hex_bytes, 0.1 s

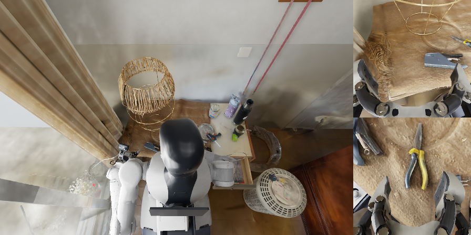R -51 1292 497, -43 77 47, 74 0 67, 78. L -341 1198 447, 27 29 92, 96 0 -28, 126. Camera 1348, -1 86 50, 100 1 0

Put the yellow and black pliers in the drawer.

7F18137F480080080061D800800800800800800000
